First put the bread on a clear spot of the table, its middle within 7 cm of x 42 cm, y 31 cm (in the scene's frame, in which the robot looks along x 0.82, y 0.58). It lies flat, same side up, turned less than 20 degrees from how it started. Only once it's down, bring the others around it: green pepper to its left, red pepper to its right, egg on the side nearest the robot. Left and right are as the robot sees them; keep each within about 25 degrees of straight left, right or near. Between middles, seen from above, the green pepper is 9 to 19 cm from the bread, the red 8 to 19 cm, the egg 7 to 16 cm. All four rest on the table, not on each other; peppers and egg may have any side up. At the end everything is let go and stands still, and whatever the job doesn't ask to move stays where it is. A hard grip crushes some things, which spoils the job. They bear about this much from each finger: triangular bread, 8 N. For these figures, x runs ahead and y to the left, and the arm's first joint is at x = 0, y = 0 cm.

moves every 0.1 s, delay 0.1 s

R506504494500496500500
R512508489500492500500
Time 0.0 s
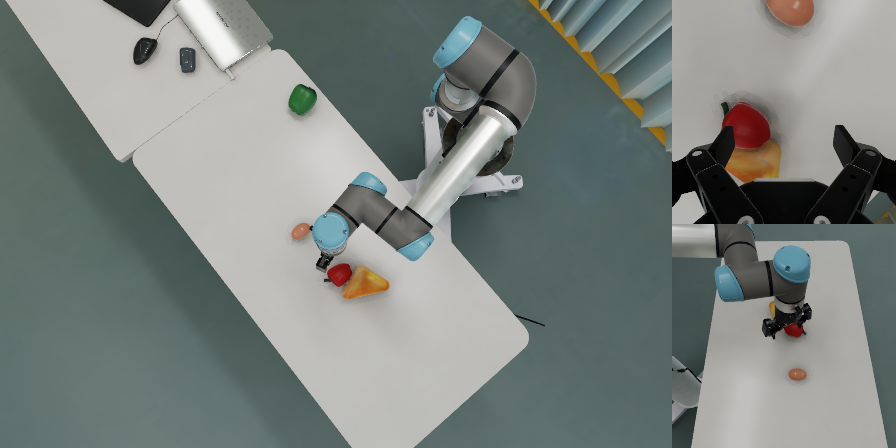C580 R500826293504600502456504410089

R523516477499480501500
R533522468498468502500
R542526460498457502500
R547528455497449503500
R547526455497452502500
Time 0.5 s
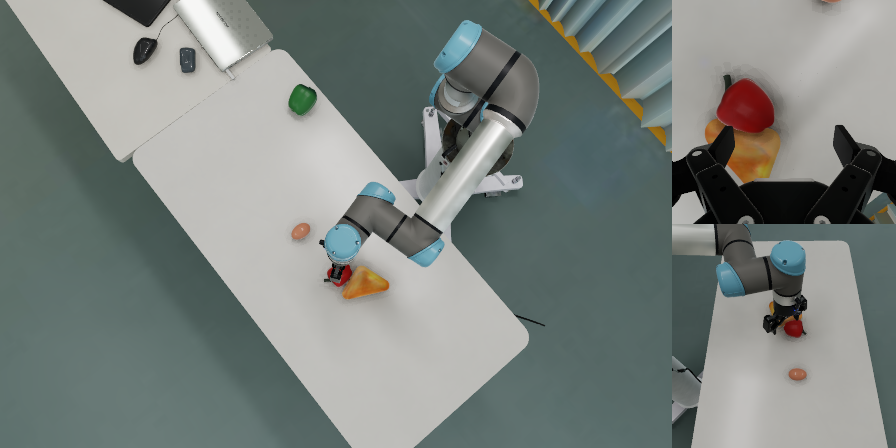C580 R507831286503600502478503403089

R545523457498456502500
R537517465498468502500
R530513472499478501500
R520508481499487501500
R512505489500493500500
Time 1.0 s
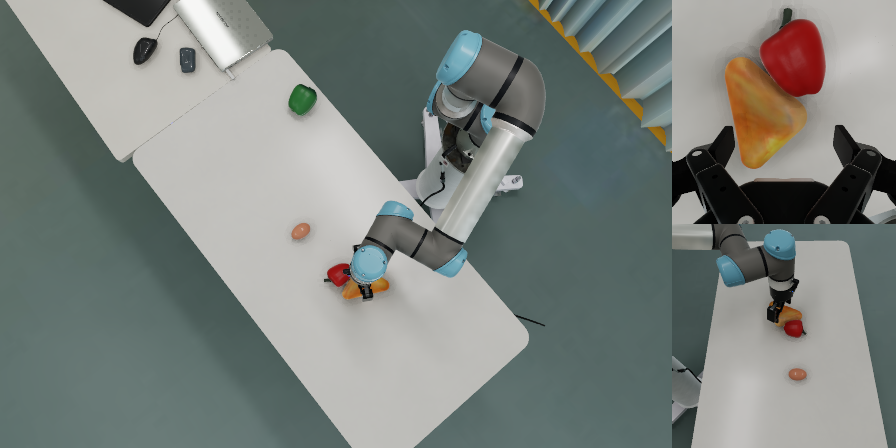C580 R519838275500600500518500402089

R507503494500496500500
R503502497
R502502498
R501501499
hold
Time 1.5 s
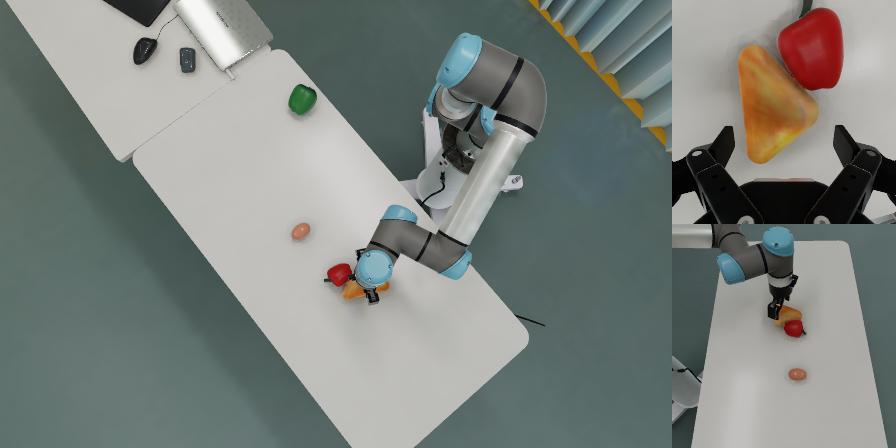C580 R521839273500600500523500403089

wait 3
R499510499
R498519498500501500500
R498526498
R498529499
R499528500
R499526500
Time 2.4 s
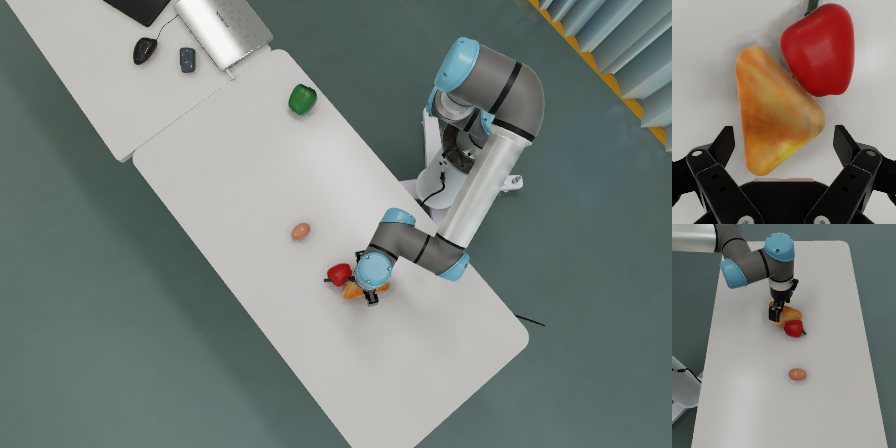C580 R521844272500600500523500403089

R499524500
R499523500
R499522501
R499521501
R499515501
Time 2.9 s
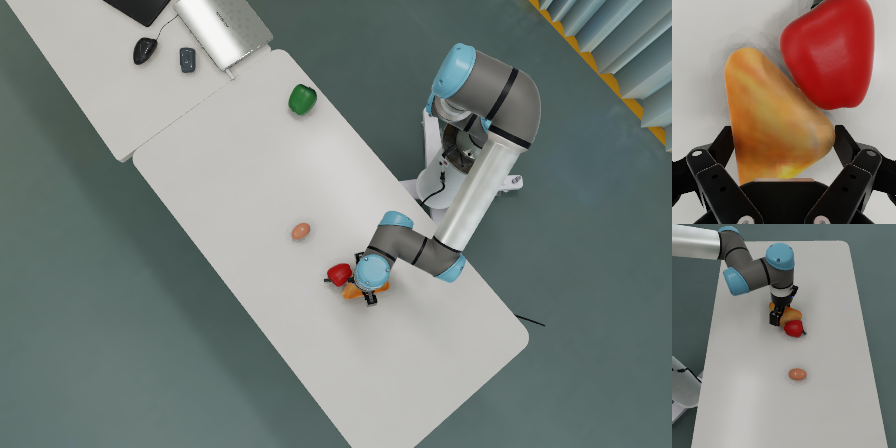C580 R521851272500600500523500403089

R499510501
R499506501500501500490
R499503501500501500490
R499502501500501500490
hold
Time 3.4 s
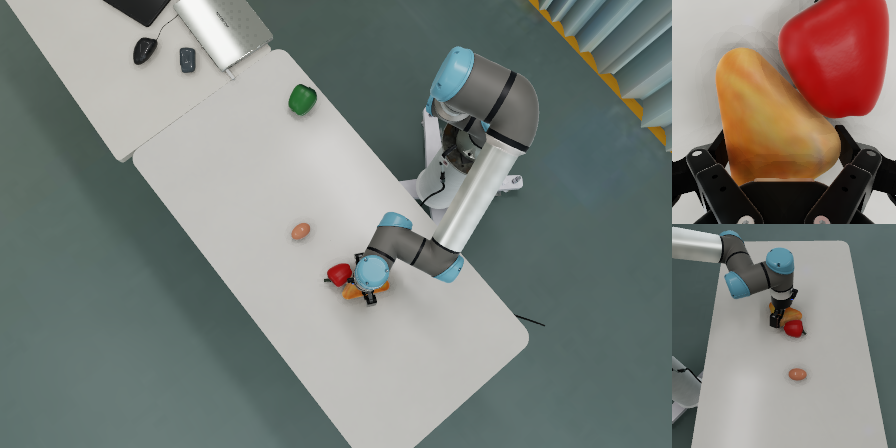C580 R521855272500600500523500403087

hold
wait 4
R502492500
R504485500
R507471500
R509457498
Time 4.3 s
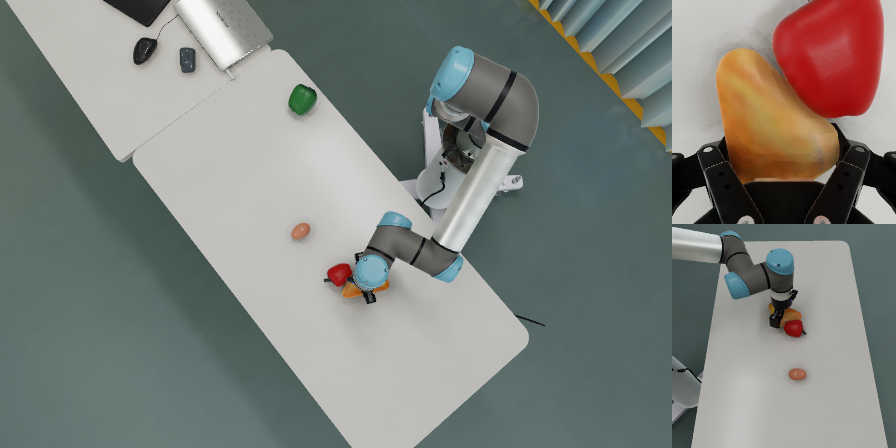C580 R521854273501600501522501402080

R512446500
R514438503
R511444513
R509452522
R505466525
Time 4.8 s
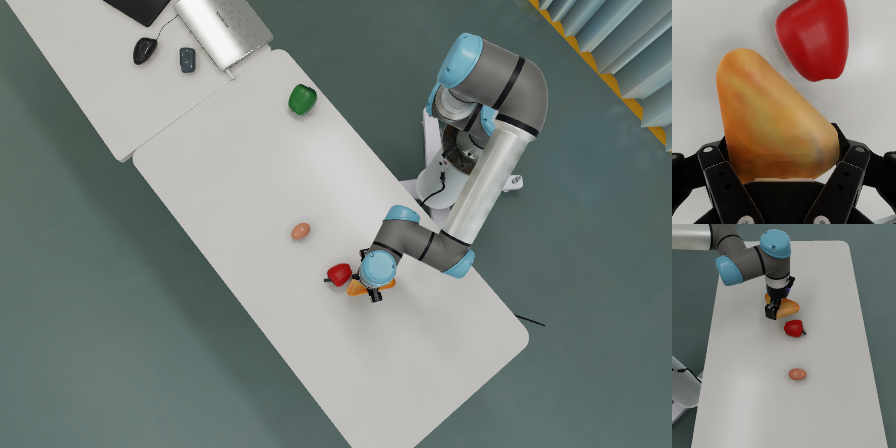C580 R524840274501600501522501402080

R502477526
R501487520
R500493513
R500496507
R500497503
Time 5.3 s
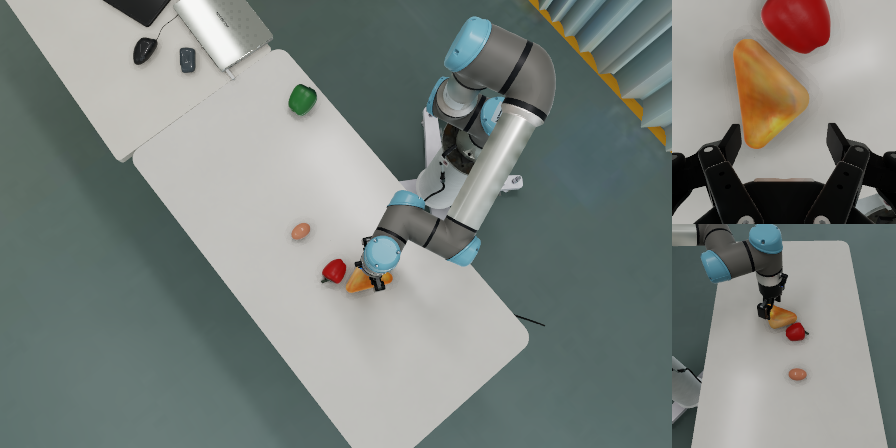C580 R525833280500600500522500402079

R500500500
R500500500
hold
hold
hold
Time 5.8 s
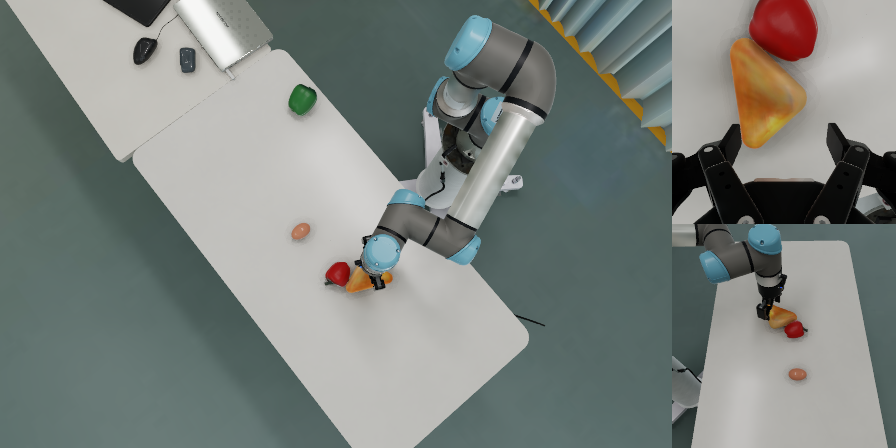C580 R525833281500600501522500402079

hold
R498507494500500500510
R496516488500500500510
R495529487500500500510
R495540486500500500510
R497541489
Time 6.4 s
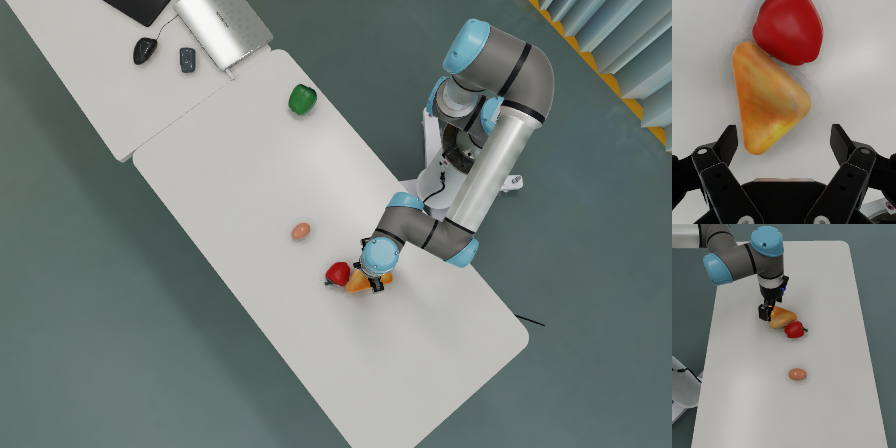C580 R524835280500600500522500402085

R499540494
R500535496
R500530498
R501527499
R501525499
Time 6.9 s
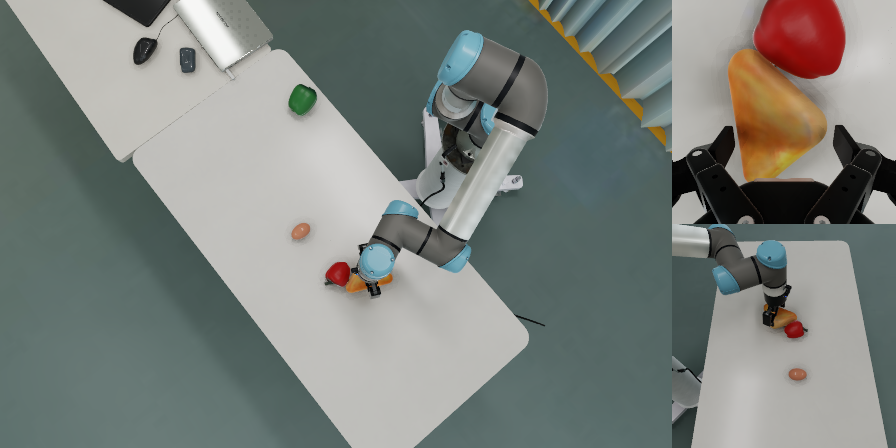C580 R523846277500600500522500402089

R501524499
R501523499
R501518499
R501513499
R501508499500500500491
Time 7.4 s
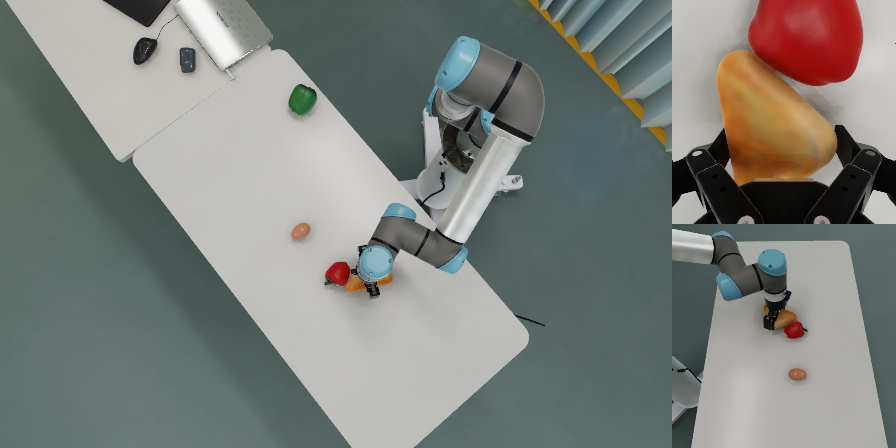C580 R523854277500600500522500402089

R501505500500500500491
R501503500500500500491
hold
R501500500500500500495
hold
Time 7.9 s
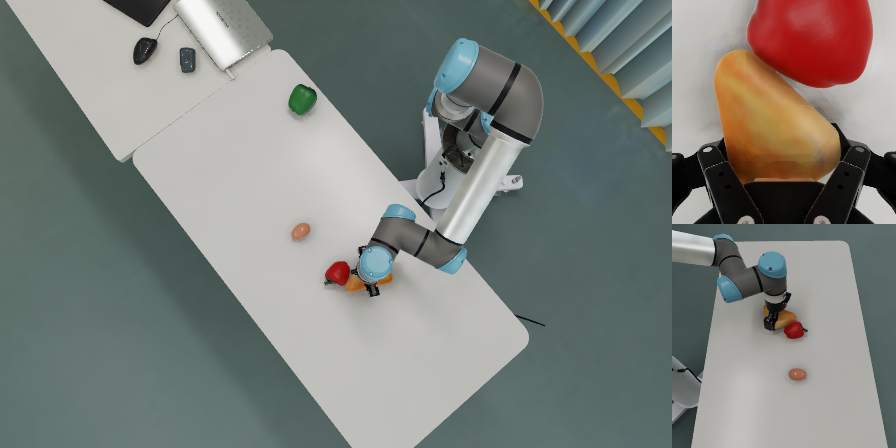C580 R524856277500600500522500402080

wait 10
R503493500
R508487501
R516479504
R522473507
R524475510
R523480512
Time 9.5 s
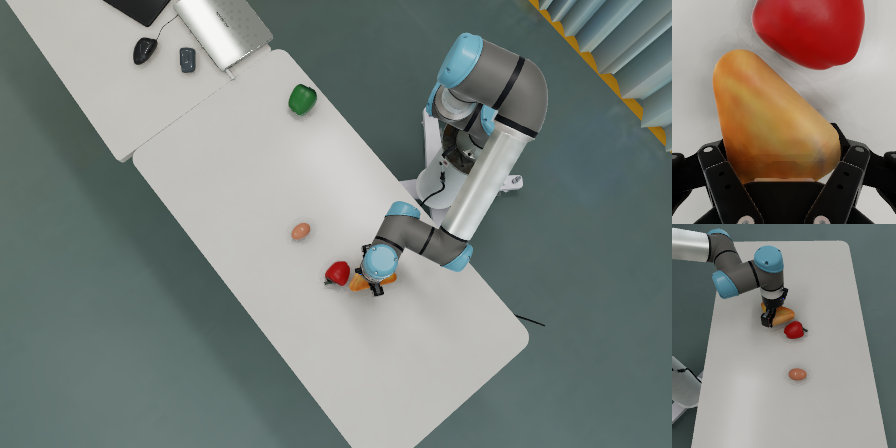C580 R527851278500600500522500402080

R517487509
R511493507
R506497504
R503499502
R502500502
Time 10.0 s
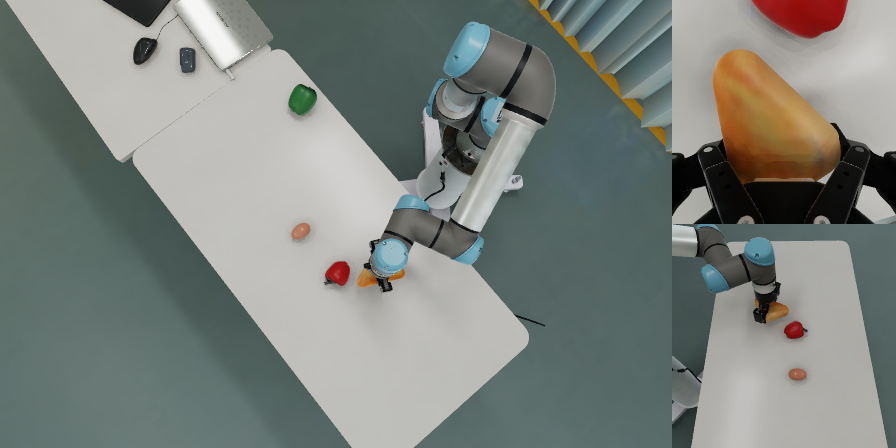C580 R531846280500600500522500402080

hold
hold
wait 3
R498500507
R497500515
R494500531
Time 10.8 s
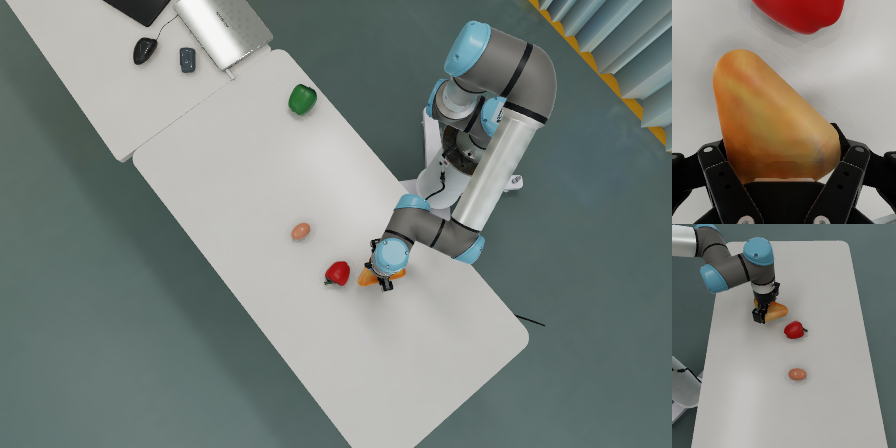C580 R532846281500600500522500402080

R491500545
R489501558
R488502567
R489508564
R490514558
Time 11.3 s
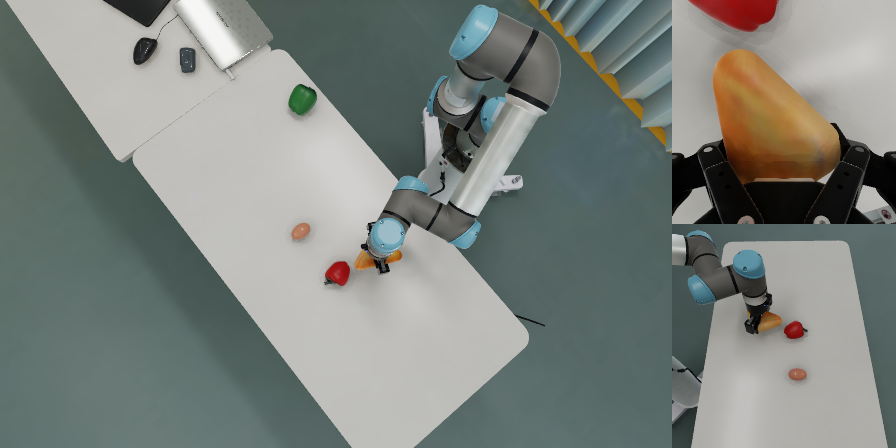C580 R530847292500600500522500402080

R492518542
R495521528
R497520516
R498519508
R499515504
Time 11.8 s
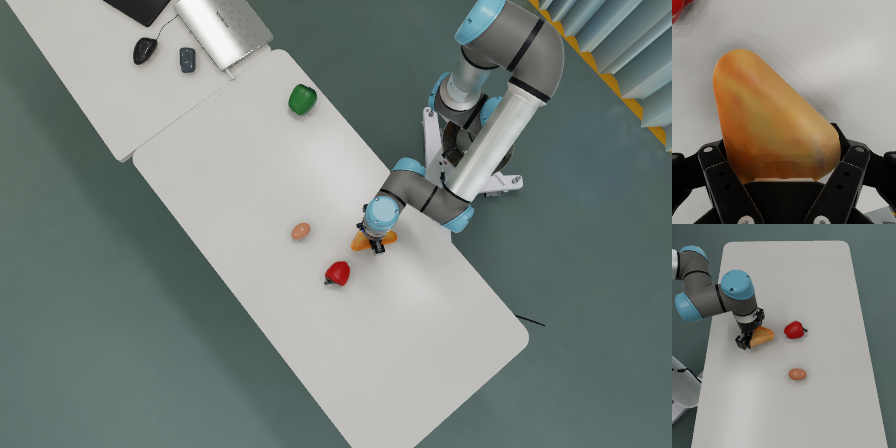C580 R527852306500600500522500402080

R499511502
R499507501500500500510
R499504501500500500510
R499503501500500500510
R499502501500501500510
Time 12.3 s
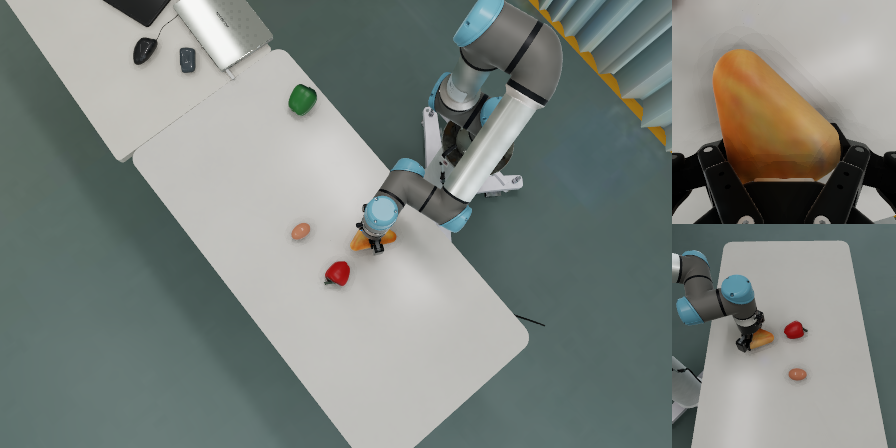C580 R527855307500600500522500402082

hold
hold
hold
hold
hold
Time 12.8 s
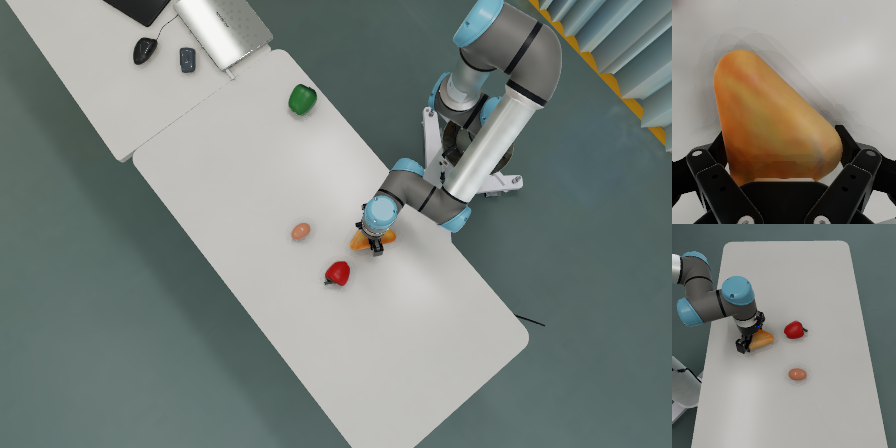C580 R527855307500600500521500402089

R501488499
R501477500
R499459497500499500500
R497444495
R487444483500488500500
R478447472500478500500
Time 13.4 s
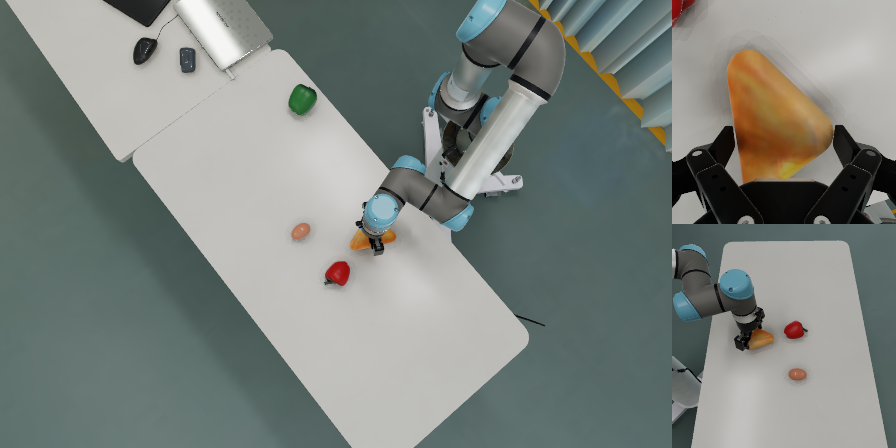C580 R526848307500600500521500402089

R466459457500461500500
R456472446500448500500
R452483441500445500500
R451491440500446500500
R459496449500459500500
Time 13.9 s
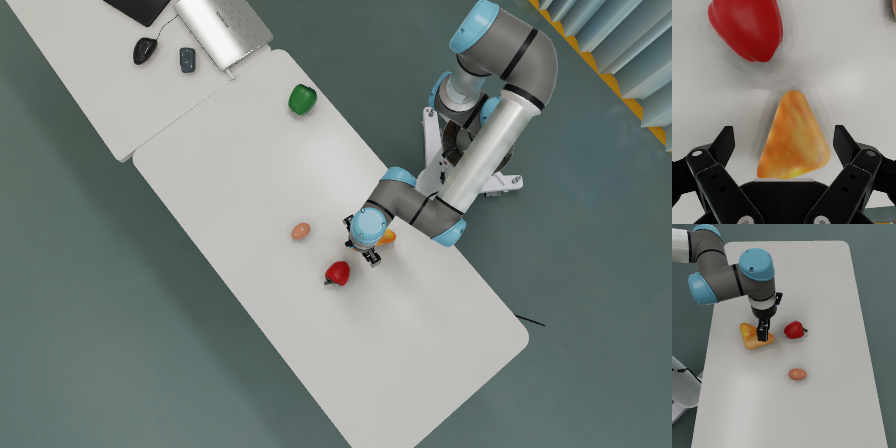C580 R517836294500600500557500418089

R466498458500470500500
R478500472500482500500
R486500483500490500500
R493500490500495500500
R496500495
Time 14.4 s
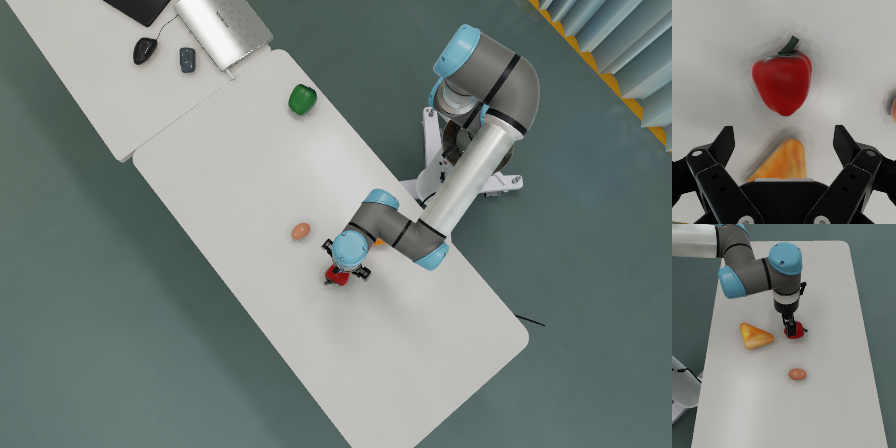C580 R507835283500600500579500438089

R498499497
hold
hold
hold
hold
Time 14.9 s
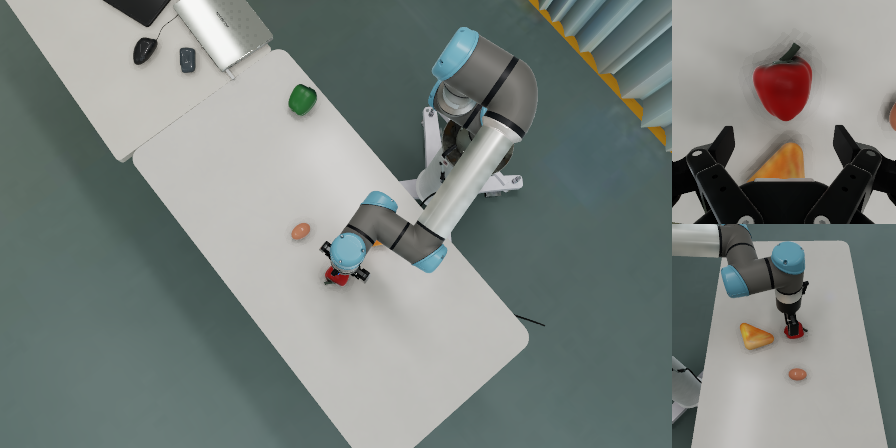C580 R507835282500600500580500440089

hold
R494503492
R488506483
R486517480
R486528479
R490535485
R493539490
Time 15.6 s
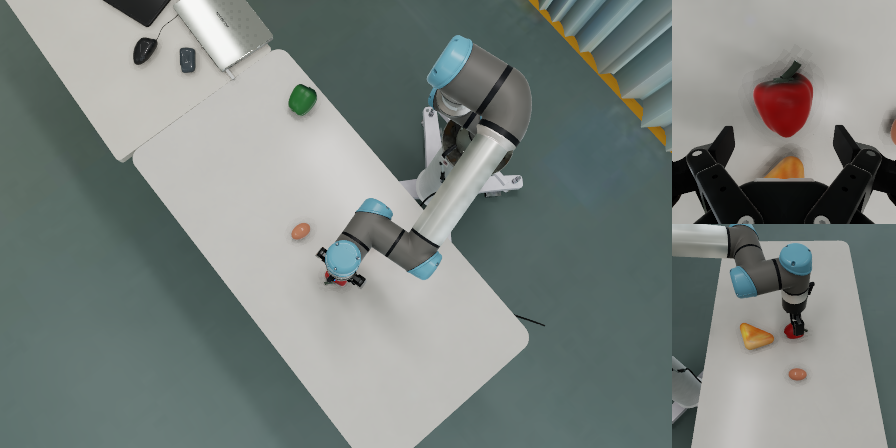C580 R504839278500600500580500440089

R496537494
R499536498
R500527499
R500518500
R500511500500500500460
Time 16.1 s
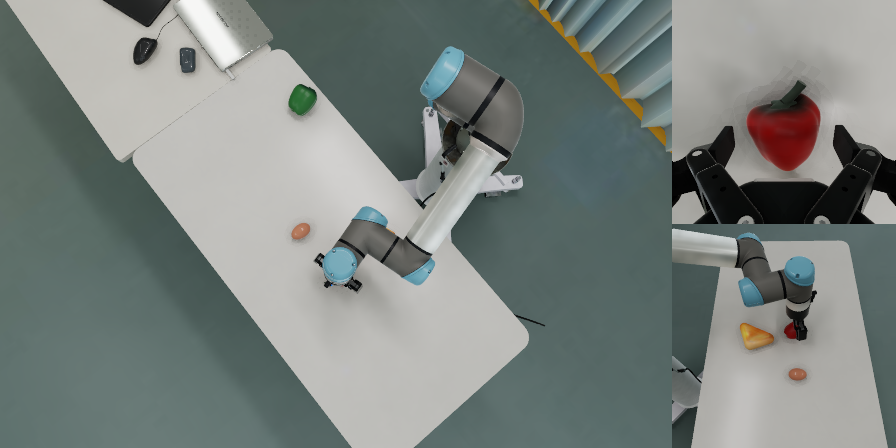C580 R502849275500600500580500440089

R500506500500500500460
R501504500500500500460
R501502501
R501502501500500500460
R501501501500500500460
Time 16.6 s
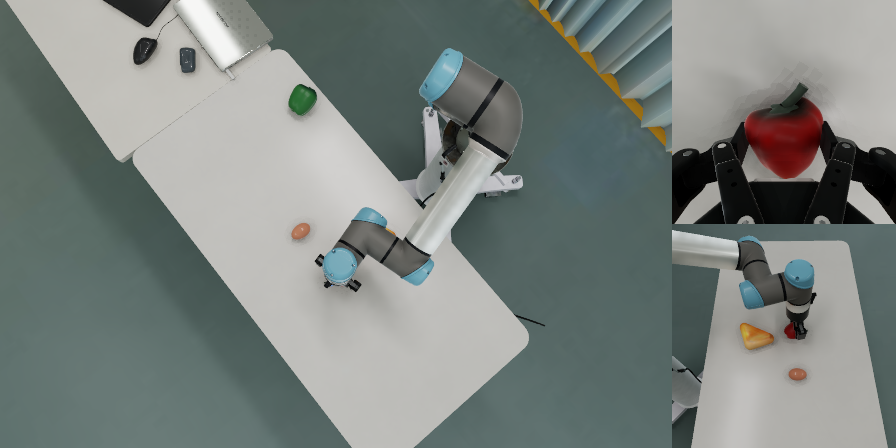C580 R502851275500600500580500440065

R501501501500500500460
R501501501500500500460
R501501501500500500460
hold
R501490501
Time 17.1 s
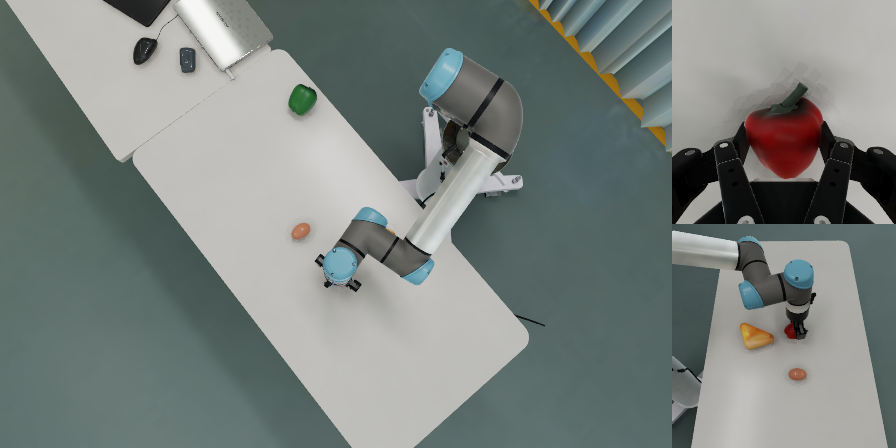C580 R502851275499600500580500440064

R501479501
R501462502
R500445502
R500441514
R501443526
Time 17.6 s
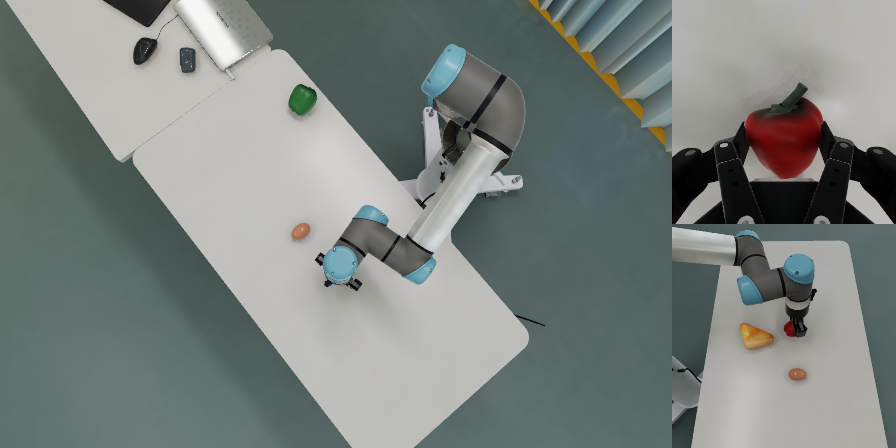C580 R503846276500600500580500440064

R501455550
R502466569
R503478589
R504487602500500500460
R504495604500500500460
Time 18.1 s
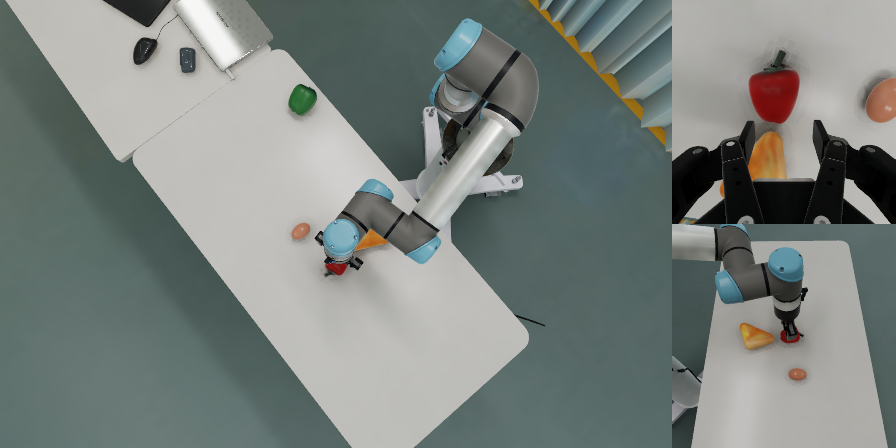C580 R503832291500600500580500440054

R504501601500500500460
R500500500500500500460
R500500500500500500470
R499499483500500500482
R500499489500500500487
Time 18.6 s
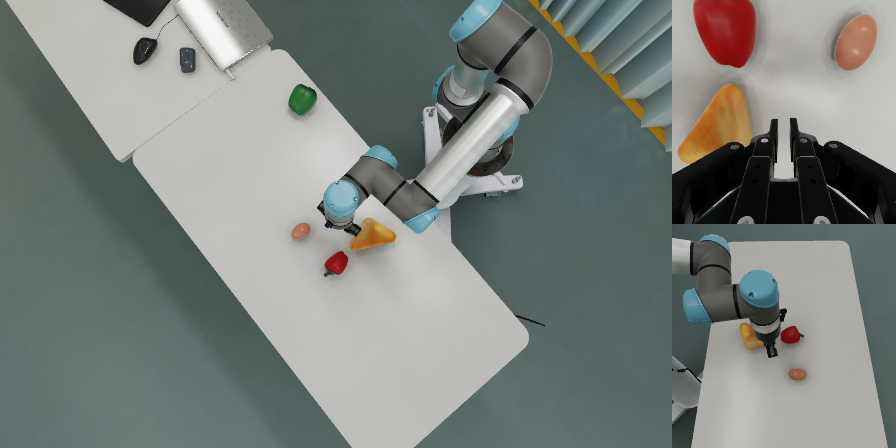C580 R503832310500600500580500440013

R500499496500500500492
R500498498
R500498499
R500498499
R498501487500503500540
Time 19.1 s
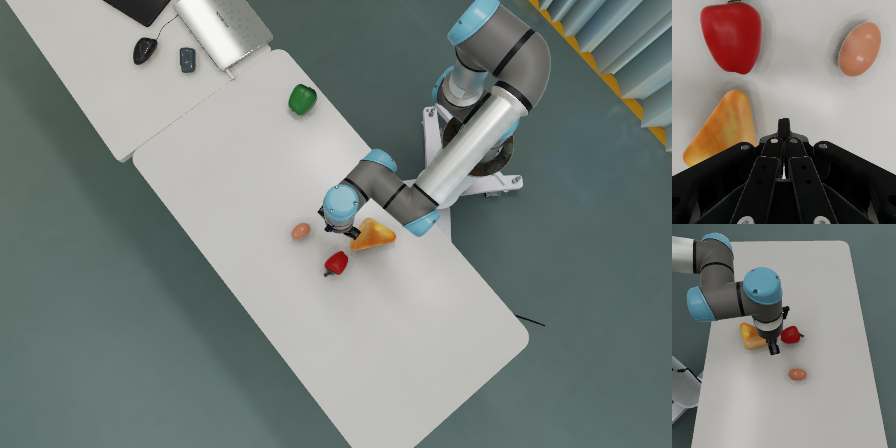C580 R503832308500600500580500440000

R496504476500505500540
R493508459500510500540
R491511447500515500540
R491511447500514500540
R492510452500512500540
